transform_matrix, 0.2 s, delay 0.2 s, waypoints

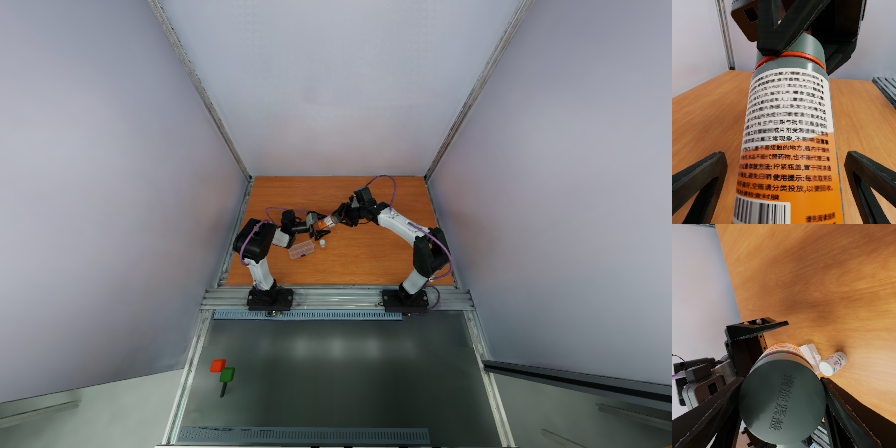R 329 1 185, 21 74 -64, -21 -60 -77, 50. L 320 57 137, 21 -97 -10, -98 -21 2, 82. Camera -162 6 967, 50 0 -86, 0 -100 0
right matrix: 0.955 -0.206 0.211 0.329 -0.294 -0.603 0.741 0.001 -0.026 -0.771 -0.637 0.185; gripper: 0.050
left matrix: 0.039 -0.977 0.212 0.320 -0.096 -0.214 -0.972 0.057 0.995 0.018 -0.102 0.137; gripper: 0.082

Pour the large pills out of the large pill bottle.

right matrix: 0.956 -0.207 0.210 0.329 -0.293 -0.602 0.743 0.001 -0.027 -0.772 -0.636 0.185; gripper: 0.008
left matrix: 0.037 -0.975 0.219 0.320 -0.092 -0.221 -0.971 0.057 0.995 0.016 -0.098 0.138; gripper: 0.042
